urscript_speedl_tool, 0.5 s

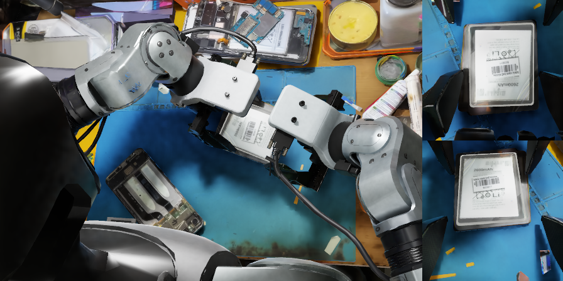R -88 707 226, -69 64 33, 47 5 88, 82. L -145 703 249, 43 87 -27, -46 -5 -89, 70. Camera 729, -24 92 30, 97 26 0

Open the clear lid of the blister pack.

speedl(in_tool([-0.010, -0.001, 0.010, 0.00, 0.00, 0.00]), a=5) # right
rq_move(0) # right
speedl(in_tool([0.000, 0.002, -0.001, 0.00, 0.00, 0.00]), a=5) # left
rq_move(38) # left
